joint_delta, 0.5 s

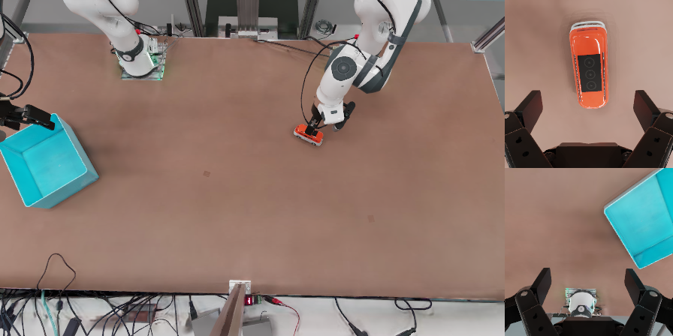R joints 0 3 -3 -94 0 91 -4, 546 -549 416, -12 0 -99, 3 -100 -1, 88. L joints -12 0 -22 -149 -4 147 -89, 357 278 108, -3 -1 -100, 85 -52 -2, 88. Camera 860 28 1031, -32 0 -95, -2 100 1

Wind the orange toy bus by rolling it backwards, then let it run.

L498531501490546549438500
